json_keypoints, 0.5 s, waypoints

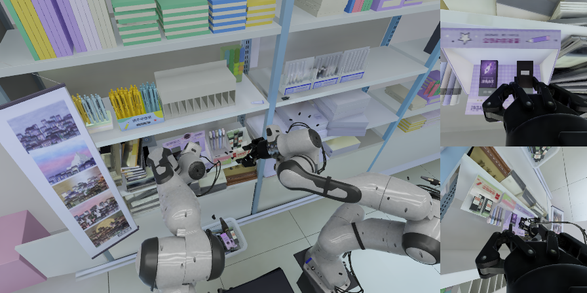R 385 -89 186, 60 49 -63, -69 72 -10, 72. L 588 149 83, 83 5 -55, -6 100 0, 44. Camera -306 287 1011, 66 -27 -70, -38 -93 0
{"right": {"points": [312.5, -147.2, 261.7, 416.3, -121.8, 190.2, 353.1, -55.8, 181.0]}, "left": {"points": [488.4, 142.7, 148.9, 586.5, 180.7, 83.1, 590.3, 117.1, 82.9]}}

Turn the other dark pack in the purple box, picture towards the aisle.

{"right": {"points": [299.5, -157.5, 290.0, 399.6, -117.6, 220.1, 327.6, -61.7, 209.1]}, "left": {"points": [416.9, 139.4, 188.9, 524.6, 155.9, 137.3, 525.6, 132.4, 137.3]}}
